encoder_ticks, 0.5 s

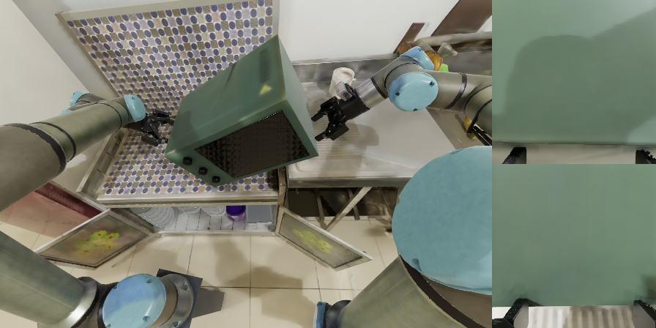R joints 81 -72 90 -94 -51 67, 590 -94 228, -9 67 -74, 99 15 2, 88. L joints 111 -72 100 -99 -146 -67, 519 415 223, 13 -84 -53, -99 -15 -1, 88. Camera 71 1 752, 54 19 -82, 19 -98 -9
2966,1234,3073,980,1471,2811,88,3312,1223,3184,917,386,1290,88

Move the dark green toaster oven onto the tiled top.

2969,1237,3078,973,1473,2814,88,3318,1227,3178,927,388,1299,88
